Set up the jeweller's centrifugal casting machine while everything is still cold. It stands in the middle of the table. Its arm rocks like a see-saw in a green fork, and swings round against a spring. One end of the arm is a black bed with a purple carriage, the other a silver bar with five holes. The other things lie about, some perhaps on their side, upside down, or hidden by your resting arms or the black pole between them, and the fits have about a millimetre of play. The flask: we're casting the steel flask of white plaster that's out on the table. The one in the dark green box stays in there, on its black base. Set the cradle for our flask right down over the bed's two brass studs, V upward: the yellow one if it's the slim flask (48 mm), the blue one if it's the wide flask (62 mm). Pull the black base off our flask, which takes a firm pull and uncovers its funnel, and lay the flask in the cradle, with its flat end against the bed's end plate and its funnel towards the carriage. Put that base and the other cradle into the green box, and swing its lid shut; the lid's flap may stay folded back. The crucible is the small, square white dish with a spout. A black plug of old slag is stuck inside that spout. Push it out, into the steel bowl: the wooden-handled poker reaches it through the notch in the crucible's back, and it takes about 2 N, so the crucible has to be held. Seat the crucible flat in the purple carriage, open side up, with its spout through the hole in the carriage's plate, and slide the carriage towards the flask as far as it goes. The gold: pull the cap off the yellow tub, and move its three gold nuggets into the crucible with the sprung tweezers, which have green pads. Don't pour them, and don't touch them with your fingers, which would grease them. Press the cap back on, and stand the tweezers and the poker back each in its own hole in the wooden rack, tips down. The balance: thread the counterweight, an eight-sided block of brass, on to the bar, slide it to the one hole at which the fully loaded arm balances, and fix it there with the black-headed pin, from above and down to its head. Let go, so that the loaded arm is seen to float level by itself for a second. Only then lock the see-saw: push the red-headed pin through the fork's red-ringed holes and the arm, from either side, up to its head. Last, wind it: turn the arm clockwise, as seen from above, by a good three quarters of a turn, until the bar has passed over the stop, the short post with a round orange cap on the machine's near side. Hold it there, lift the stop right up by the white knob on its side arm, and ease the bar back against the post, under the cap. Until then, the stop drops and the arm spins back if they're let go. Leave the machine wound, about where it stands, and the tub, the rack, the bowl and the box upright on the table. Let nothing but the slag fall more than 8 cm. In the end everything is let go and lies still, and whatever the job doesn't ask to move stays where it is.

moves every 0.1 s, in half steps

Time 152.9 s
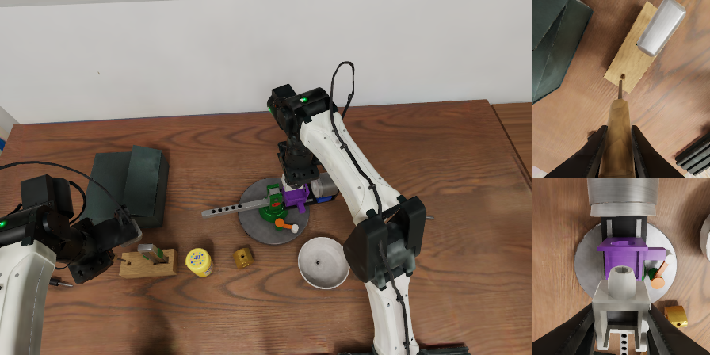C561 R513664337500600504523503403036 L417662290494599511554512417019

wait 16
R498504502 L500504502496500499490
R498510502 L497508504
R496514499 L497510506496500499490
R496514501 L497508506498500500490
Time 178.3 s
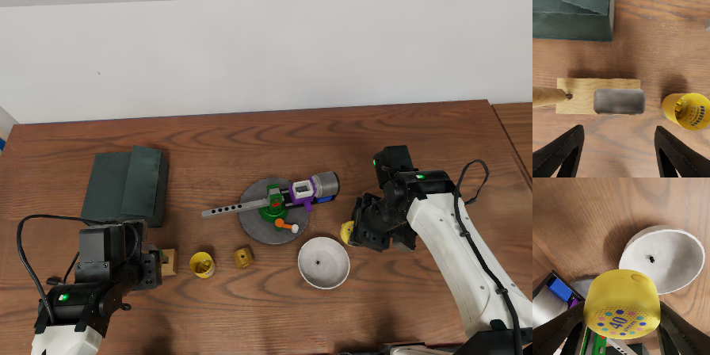C561 R546667307481598509469503405053 L435670290498590544600499505057

R533494506507508495490
R529496507507506495490
R528498505505506495490
R528496505505506495490
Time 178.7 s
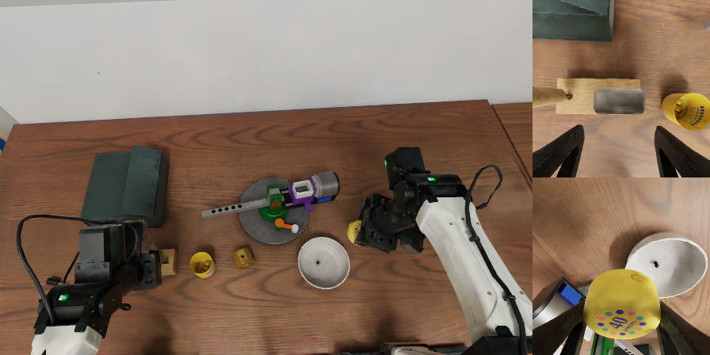C561 R550666307481598511465504406053 L435670290498590544600499505057

R527496507507506495490
R525496507507506495490
R519498506505502495490
R513498505
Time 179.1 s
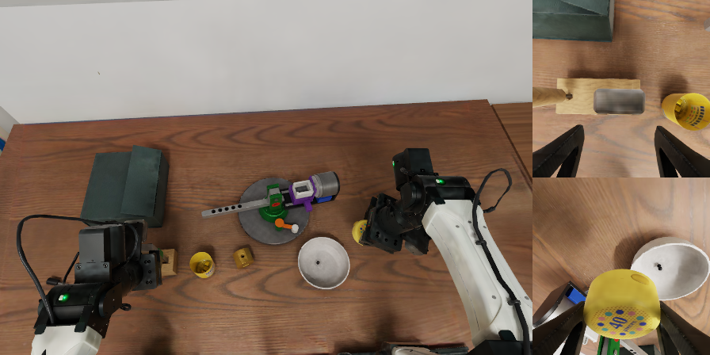C561 R552666307482597513463505407053 L435670290498590544600499505057

R511498506
R509498506
R509498506
R509498506
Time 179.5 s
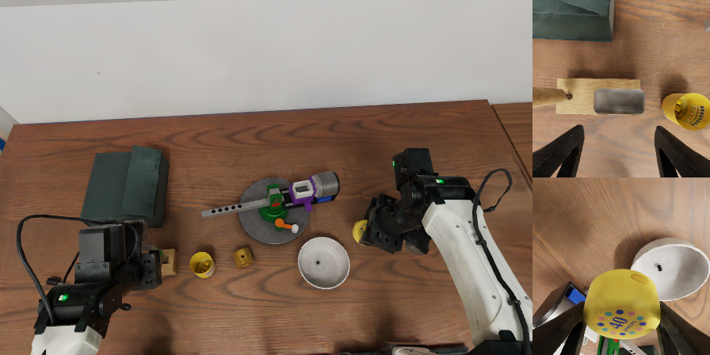C561 R552666307482598513463506407053 L435670290498590544600499505057

R509498506
R507498505
R504498503
hold
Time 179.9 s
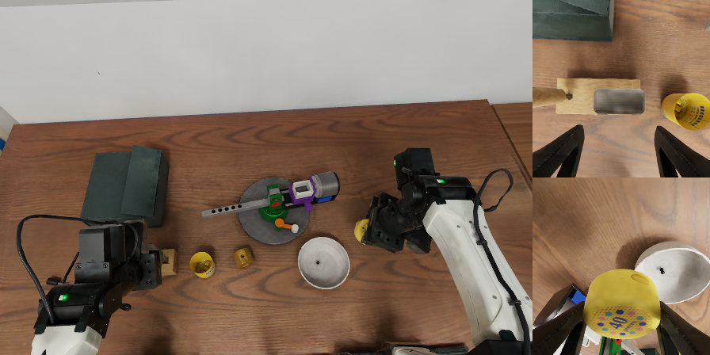C561 R554666307484598514463507407053 L435670290498590544600499505057

hold
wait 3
L498522510
L498540520500502502500
L498542512
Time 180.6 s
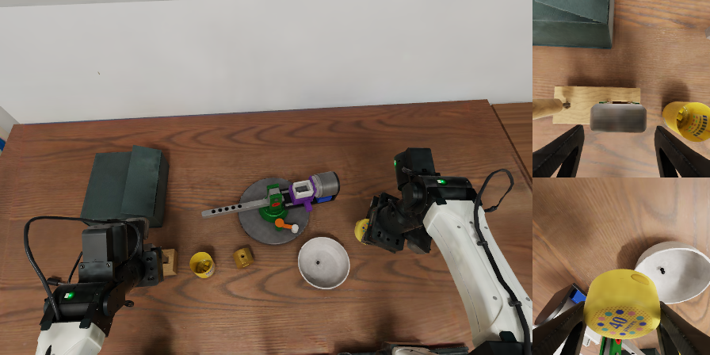C561 R554666307484598514463507407053 L435673293498588547600499505057

L499544508494502501492
L498536512498502502492
L498536512
L497534506494502501500
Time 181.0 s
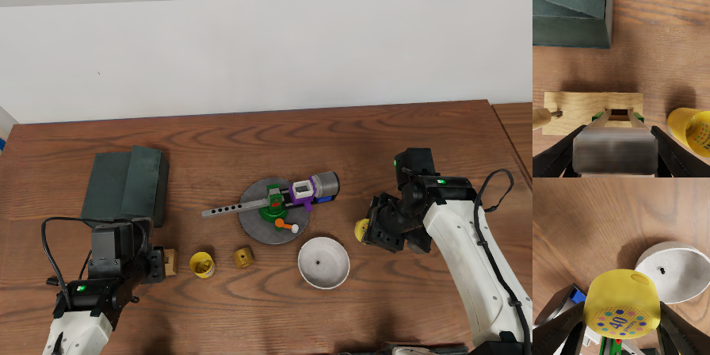C561 R554666308484598514463507407053 L435678295498588547600499505049

L497528504
L495524503
L495522505496500501500
L495522505
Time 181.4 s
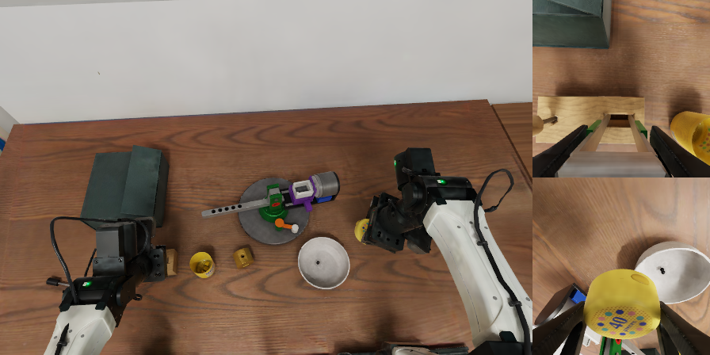C561 R554666308484598514463507407053 L435681297498588547600500504049

L493524505
L494520501
L494514497
L494510497
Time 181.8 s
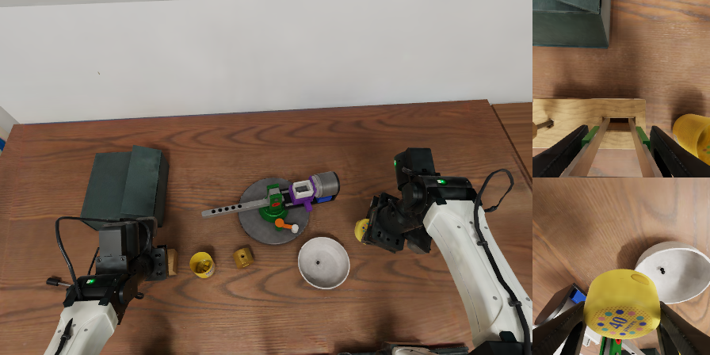C561 R554666308484598514463507407053 L435683297498589546600500504049

L494508499
L494508497
L494508497
L496506499
L496504499
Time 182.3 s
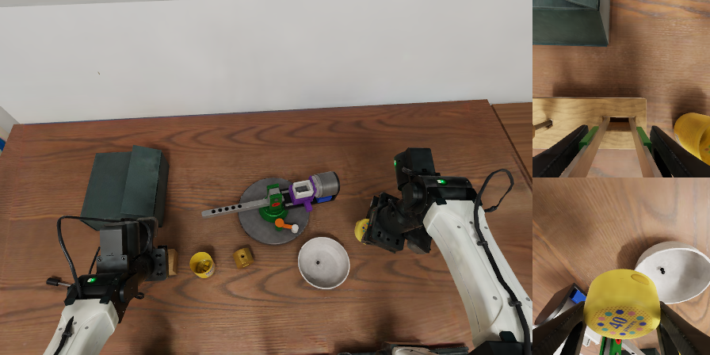C561 R554666308484598514463507407053 L435684297498589545600500504049

hold
hold
hold
hold
hold
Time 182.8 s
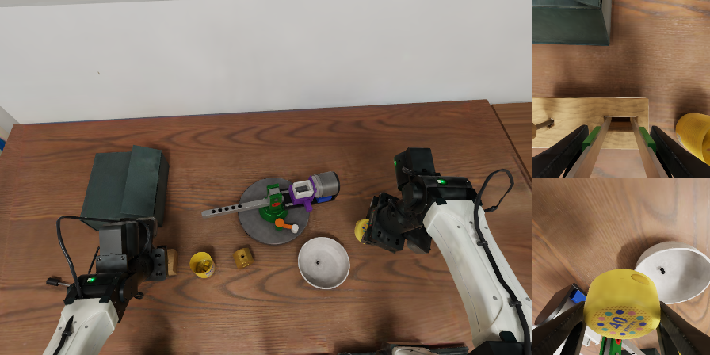C561 R554666308484598514463507407053 L434684297498589545600500504049

L500500500500498500483
L500500500500498500483
L500500500500498500492
hold
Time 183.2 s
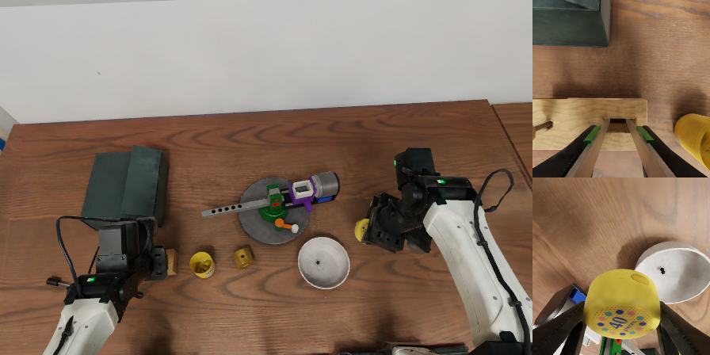C561 R554666308484598514463507407053 L435684297499589545600500504035

hold
hold
hold
hold
hold
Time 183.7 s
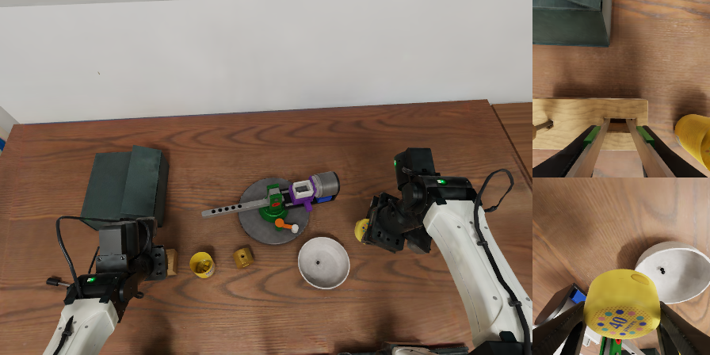C561 R554666308484598514463507407053 L434684297498589545600500505035

hold
L498486498504500501500
L499470496510500502500
L499456494516500501500
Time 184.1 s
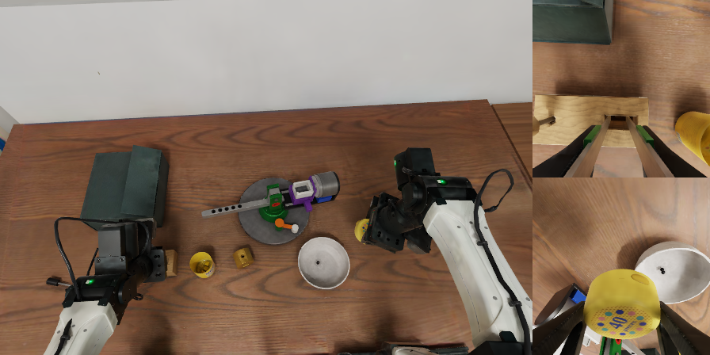C561 R554666308484598514463507407053 L434683296498589545600500505035

L500446498522500502500
L502442498522502500500
L503442496520502500500
L509436498518504499500
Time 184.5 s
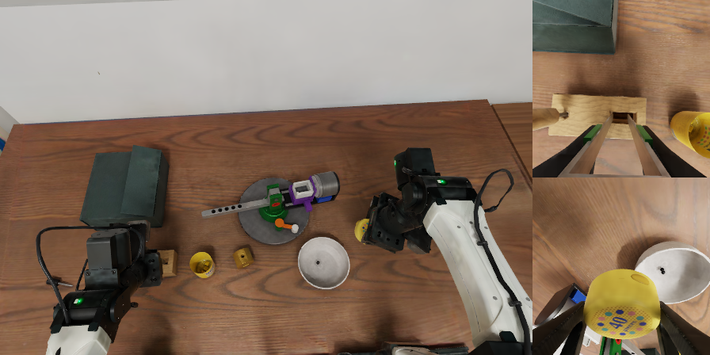C561 R554666308484598514463507407053 L434676294496585553600501506034

L516430501520508500500
L540432501523520496500
L569434503527534495500
L590440499528544491500
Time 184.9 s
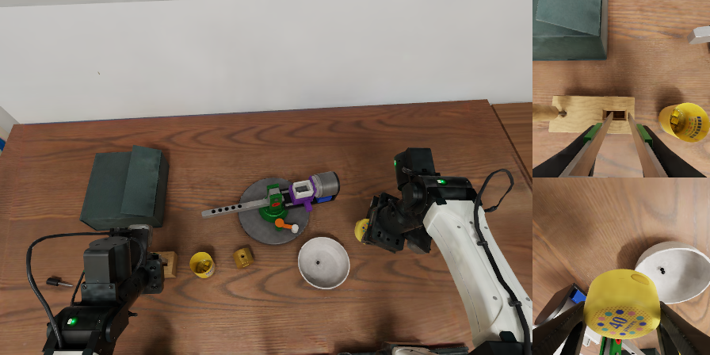C561 R554666308484598514463507407053 L439669292500581559600502498034

L593452495524546490500
L572468493518536491500
L565480490512534492500
L561484489512532492500
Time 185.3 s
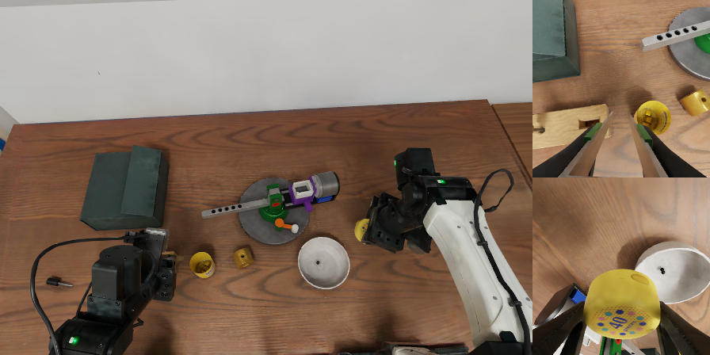C561 R554666308484598514463507407053 L448665291511576564598501482034

L561482491512532492500
L554482492512528492500
L546484494510524492500
L539492497505520493500
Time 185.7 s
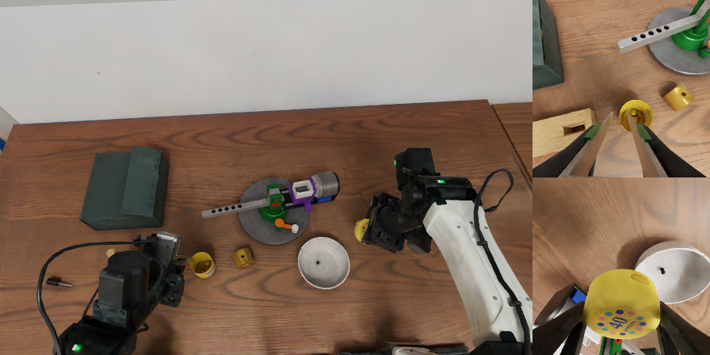C561 R554666308484598514463507407053 L453665290518574565596501473034

L535496498503518494500
L535500500501518494500
L533502500501518496500
L534506502499518496500
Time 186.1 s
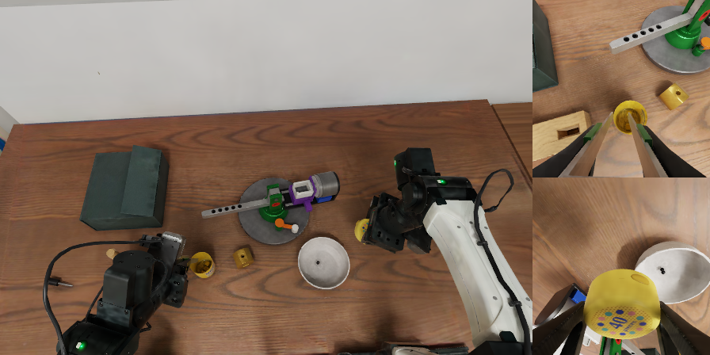C561 R554666308484598514463507407053 L455665290520574564595501470034

L533504500499516496500
L527498499501514494500
L523494498503512494500
L520492500503512493500
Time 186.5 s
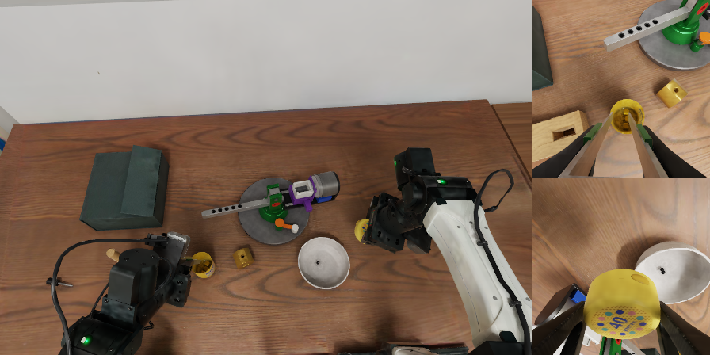C561 R554666308484598514463507407053 L457666290521575563595501468034

L520492500503512494500
L520492500503512493500
L516492499503508494500
L513496498501506496500
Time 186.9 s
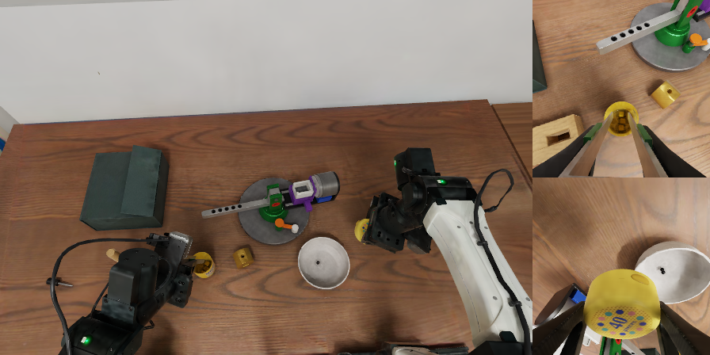C561 R554666308484598514463507407053 L458666290525574562594499465034

L506498499
L504498501
hold
hold
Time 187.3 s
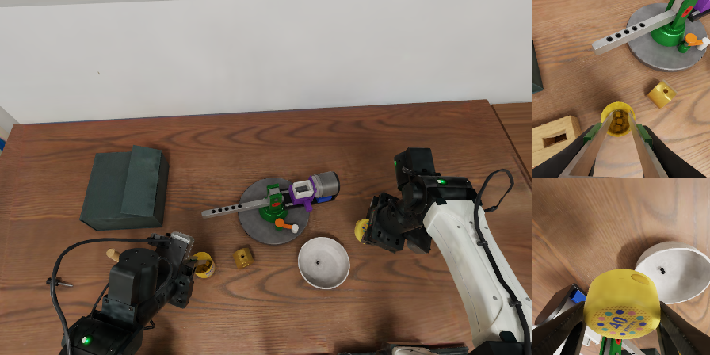C561 R554666308484598514463507407053 L459666290526574562593498463034

hold
L503512505493500507500
L507524507483500513500
L504534513479498514500
L499524518486496512500
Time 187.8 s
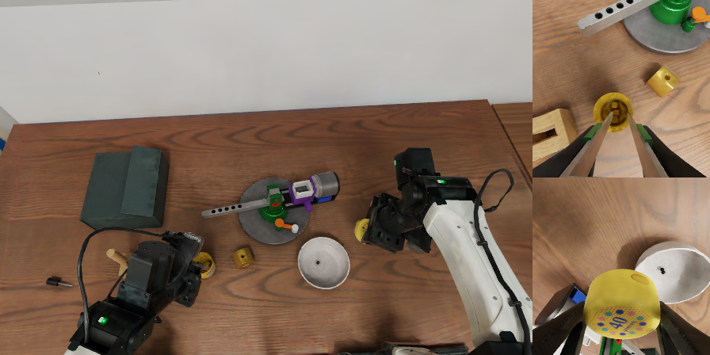C561 R554666308484598514463507407053 L461673289523582552592498461034

L496516520490494508500
L498506522495496505500
L500504520497496504500
L499494518
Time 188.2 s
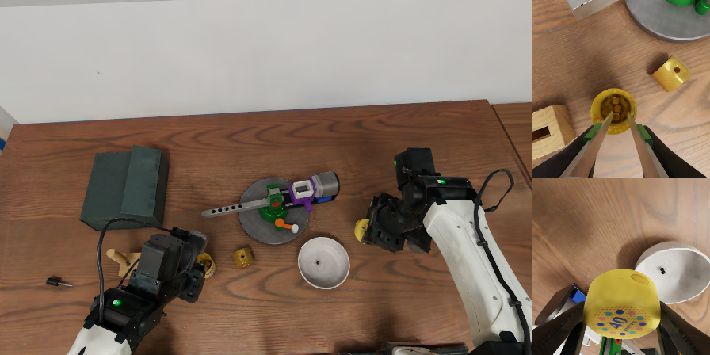C561 R554666308484598514463507407053 L461678290521586546592498461034

L499492518502496502500
L499494516500496502500
L499498518499496504500
L498496520500496502500
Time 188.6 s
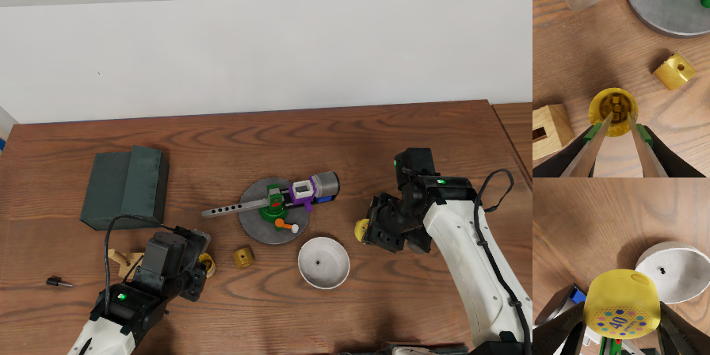C561 R554666308484598514463507407053 L461680290520588543592498461034

L498496520
L499490518
L499486516504496501500
L497484514
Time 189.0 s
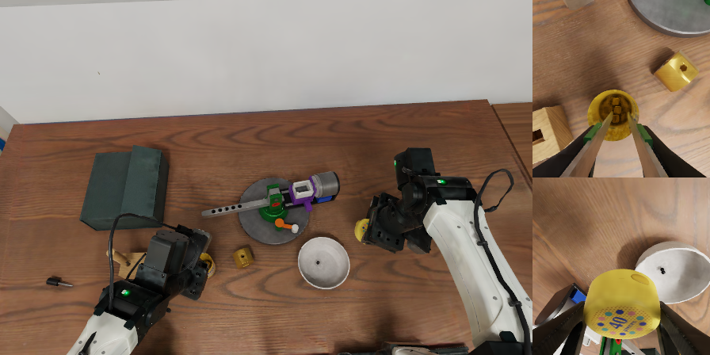C561 R554666308484598514463507407053 L461681291520588543592498461034

L497484514
L497484516504496501500
L497484516504496501500
L496486511
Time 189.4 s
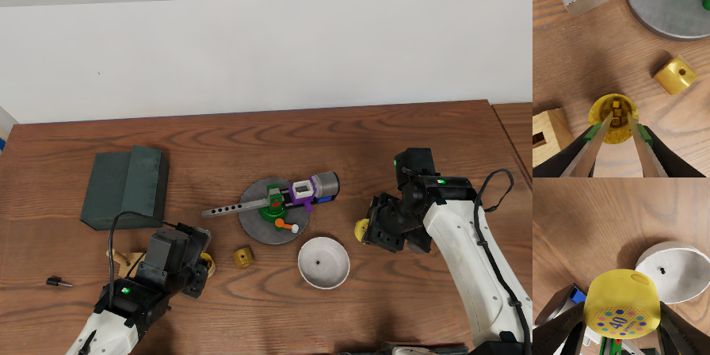C561 R554666308484598514463507407053 L462680292520588544592499461034

L495492507
L495496503
L496498501
hold
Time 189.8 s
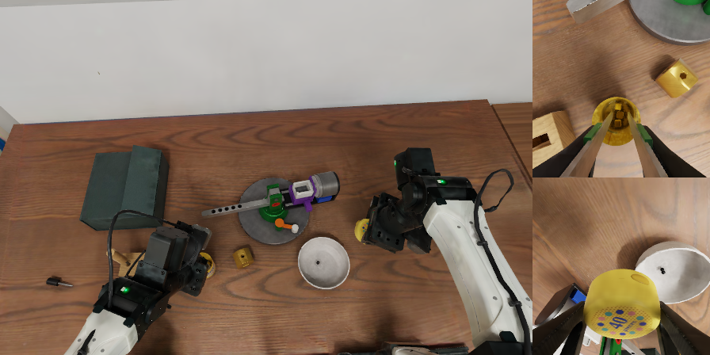C561 R554666308484598514463507407053 L461679293519588544592500462034

hold
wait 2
L500506500498500502500
L500512500496500501500
L500516500493500503500
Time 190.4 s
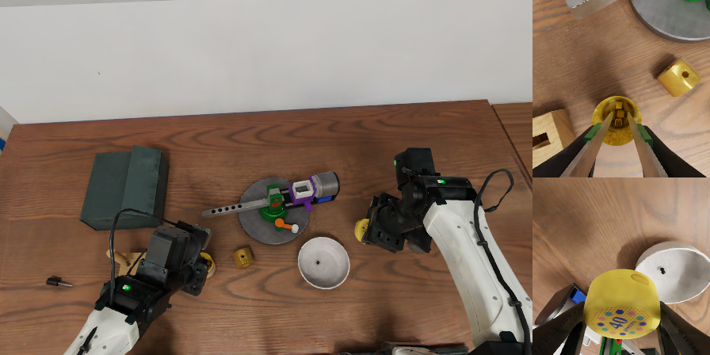C561 R554666308484598514463507407053 L461681293518589543592500462034

L502516502
L502514502496500501500
L501512504
L501510504
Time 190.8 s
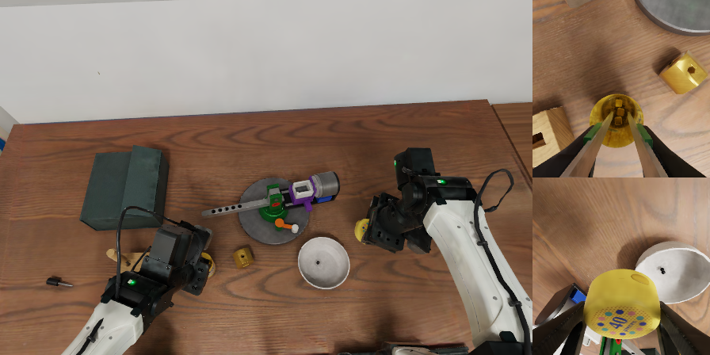C561 R554666308484598514463507407053 L461683293517590540593499462034

L503510505498500500500
L502510502
L502506502
L502500502502500500494
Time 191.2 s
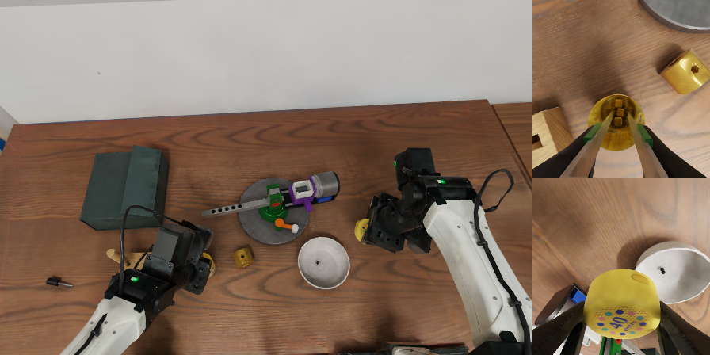C561 R554666308484598514463507407053 L461684293516591538593499462033

L502498502502500498494
hold
hold
hold
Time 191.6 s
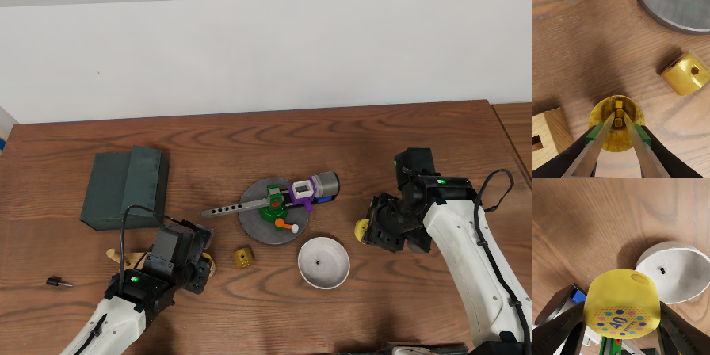C561 R554666308484598514463507407053 L461684293516591539593499462032

L502500500502500500507
L502500500500500500490
hold
L498502498500500500494
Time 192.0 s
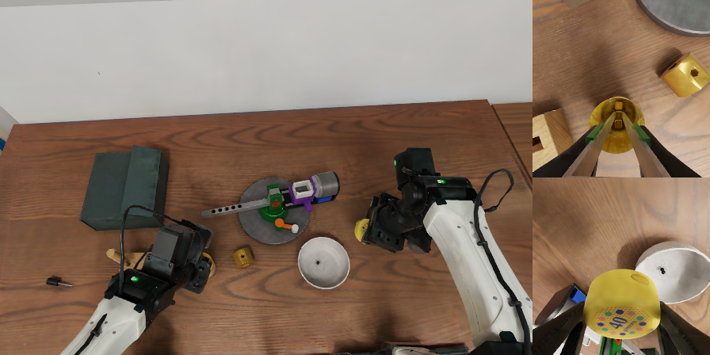C561 R554666308484598514463507407053 L461684293517590539593499463031

L500502498500500500495
L500502498500500500495
L500502498500500500504
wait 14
L496482499506500499500
L494466499513498496500
